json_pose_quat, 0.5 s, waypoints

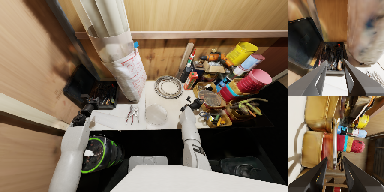R 614 -501 120, 47 -88 -1, 12 5 99, 44. L 546 444 268, 95 3 -31, 3 -100 0, 44. Base. Head 0 56. Camera 160 59 872, 56 0 -83, 0 -100 0
{"right": {"position": [0.614, -0.501, 0.120], "rotation": [0.691, 0.678, 0.217, 0.125], "gripper": 0.044}, "left": {"position": [0.546, 0.444, 0.268], "rotation": [0.008, -0.808, -0.013, -0.589], "gripper": 0.044}, "base": [0.000, 0.000, 0.000], "head": [0.000, 0.974]}

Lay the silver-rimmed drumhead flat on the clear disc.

{"right": {"position": [0.618, -0.503, 0.122], "rotation": [0.693, 0.675, 0.217, 0.130], "gripper": 0.000}, "left": {"gripper": 0.045}, "base": [0.000, 0.000, -0.001], "head": [0.000, 0.972]}
